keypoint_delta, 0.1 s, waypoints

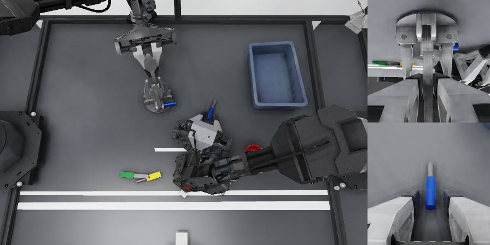R 66 694 227, 33 39 86, 93 0 -36, 24. L -89 622 327, 16 66 -73, 98 0 21, 10. Camera 704, -1 96 29, 100 1 0

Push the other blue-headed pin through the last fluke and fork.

R497501500506501497498500499 L500500500490500499509500503
